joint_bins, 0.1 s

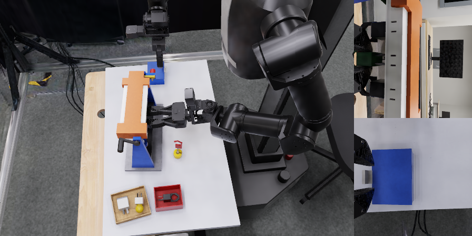R joints -22 -57 50 -102 -121 45 -62, 289 -270 87, 0 0 -100, -7 -100 0, 34. L joints 25 12 -29 -96 0 -18 26, 378 79 189, 99 -10 -14, -10 -99 0, 22. Camera 312 724 1192, -5 -53 -85, -99 10 0

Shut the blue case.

128 128 128 128 128 128 128 97 125 133 123 127 132 128 134 25
